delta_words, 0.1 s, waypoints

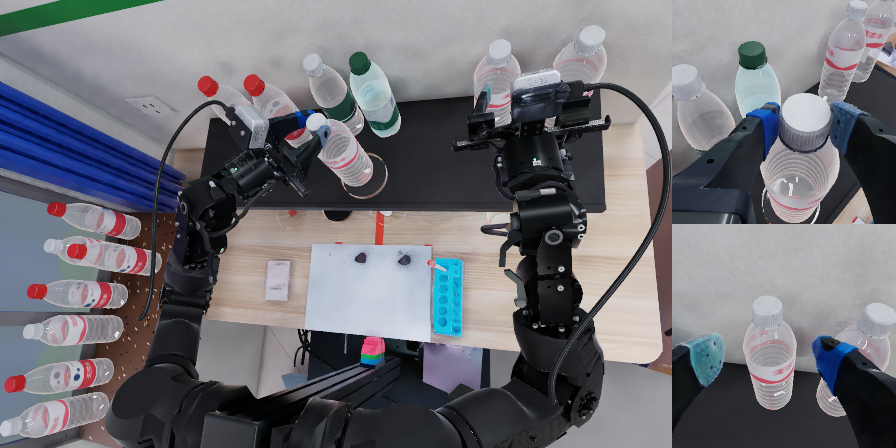R 73 484 286, -2 25 97, 100 -1 2, 56. L -191 478 274, 73 26 63, 65 -1 -76, 30. Camera 897, -32 92 23, 95 33 0

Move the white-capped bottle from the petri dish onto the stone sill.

R right 0 ccw 1 open 1 L left 48 down 6 near 11 tipnear 1 tipleft 1 close 30
